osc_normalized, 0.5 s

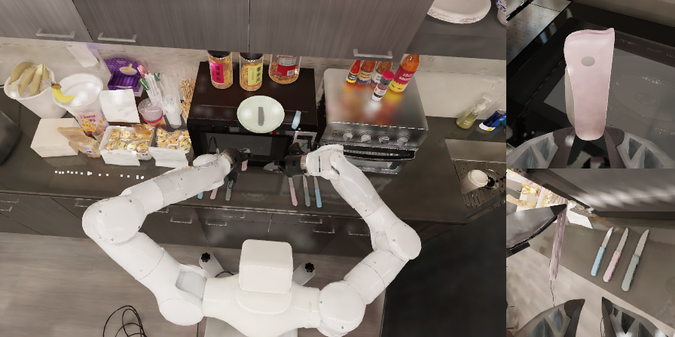R 468 12 256, 15 79 -60, 30 -61 -73, 12. L 533 103 262, 72 -36 -59, 5 88 -48, 20. Camera -84 34 1216, 50 3 -87, 10 -100 2

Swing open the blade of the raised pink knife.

[0.017, 0.112, -0.079, 0.004, 0.010, 0.002, 0.67, -0.082, -0.096, -0.121, -0.162, -0.013, 0.166, 1.00]
